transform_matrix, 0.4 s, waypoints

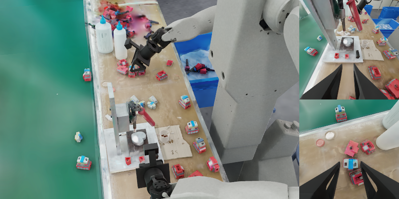R 386 -355 52, 59 -17 -79, -29 -96 -1, 52. L 414 218 105, 2 -87 -49, -100 -2 0, 29. Camera 523 835 1027, -13 -70 -71, -98 18 0
right matrix: 0.753 -0.294 0.589 0.386 -0.236 -0.956 -0.174 -0.355 0.614 -0.008 -0.789 0.052; gripper: 0.052
left matrix: 0.004 -1.000 0.016 0.414 -0.489 -0.016 -0.872 0.218 0.872 -0.004 -0.489 0.105; gripper: 0.029

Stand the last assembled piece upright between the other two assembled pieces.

right matrix: 0.752 -0.290 0.593 0.388 -0.230 -0.957 -0.176 -0.357 0.618 -0.004 -0.786 0.050; gripper: 0.038
left matrix: 0.004 -1.000 0.016 0.415 -0.490 -0.016 -0.872 0.218 0.872 -0.005 -0.490 0.105
